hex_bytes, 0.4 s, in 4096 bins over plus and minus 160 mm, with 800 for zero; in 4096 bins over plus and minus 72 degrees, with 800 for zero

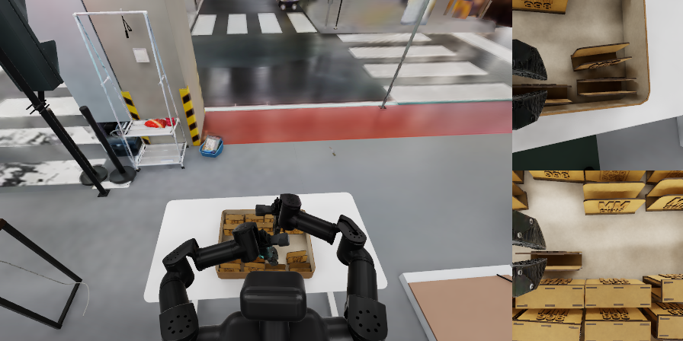R 88 1126 632, -14 99 0, 0 0 100, 11. L 88 1129 482, 41 91 -1, -5 1 -100, 14. Camera 1249, -1 72 69, 100 1 0

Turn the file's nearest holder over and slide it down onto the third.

7A97B378A7FA8267C87BE7E17FD832800800800D96
